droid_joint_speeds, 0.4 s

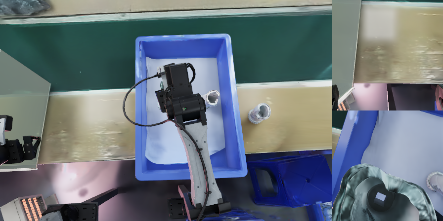R joints 9 104 117 -76 -4 -6, 409 -173 285, 44 14 -89, 29 -96 0, 55. L joints 13 77 98 -85 6 10, 270 294 315, 46 -1 -89, 2 -100 2, 98. Camera 179 -148 965, 25 -1 -97, -5 -100 0

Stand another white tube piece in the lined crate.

[0.09, -0.03, -0.54, 0.41, 0.03, 0.11, 0.85, 0.00, 0.00, 0.00, 0.00, 0.00, 0.00, 0.00]
